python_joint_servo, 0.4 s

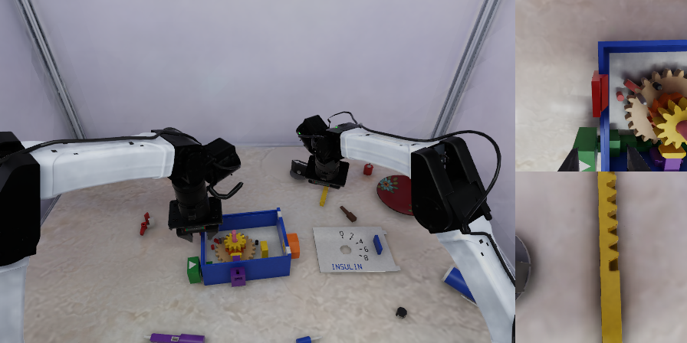R joints 28 143 123 -48 22 44, 526 -177 47, 48 -16 -86, -33 -94 -1, 36. L joints -45 113 92 -64 -6 -52, 296 133 100, 13 1 -99, 13 -99 0, 33. Camera -169 10 665, 77 0 -64, 0 -100 0
right.servo_j([0.488, 2.492, 2.142, -0.832, 0.388, 0.766])
right.gripper.move(0.036)
left.servo_j([-0.791, 1.980, 1.614, -1.117, -0.112, -0.911])
left.gripper.move(0.033)

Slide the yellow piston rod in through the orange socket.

right.servo_j([0.471, 2.558, 2.159, -0.794, 0.377, 0.742])
right.gripper.move(0.035)
left.servo_j([-0.788, 2.007, 1.578, -1.053, -0.115, -0.905])
left.gripper.move(0.032)
